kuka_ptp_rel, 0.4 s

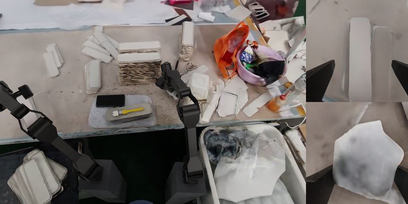R joints 13 131 103 -47 14 44, 495 -154 14, 30 -18 -94, -53 -85 0, 75. L joints 57 124 117 -56 9 16, 308 657 145, 38 30 -87, 63 -78 0, 86. Camera -180 -38 947, 54 0 -84, 3 -100 2

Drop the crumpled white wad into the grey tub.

R: PTP_REL {A1 -0.05, A2 -0.45, A3 1.95, A4 -2.56, A5 -0.16, A6 0.00}
R: GRIP(69.5)
L: GRIP(85.9)
